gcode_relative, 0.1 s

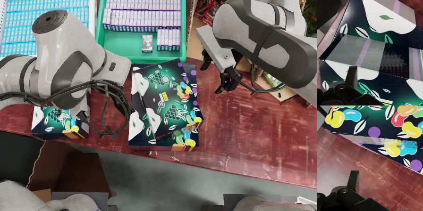R 404 -130 249, -25 27 -93, 90 41 -12, 89. L 334 124 255, -8 -29 -95, 88 43 -20, 89. Camera 71 25 948, 34 0 -94, 1 -100 0

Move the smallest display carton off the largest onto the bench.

T1 G91 G1 X1.0 Y3.5 Z-2.1 A-0.1 B0.9 C-0.8 S88.8
T2 G91 G1 X-0.2 Y-3.7 Z-2.2 A-0.4 B0.2 C-1.0 S88.8
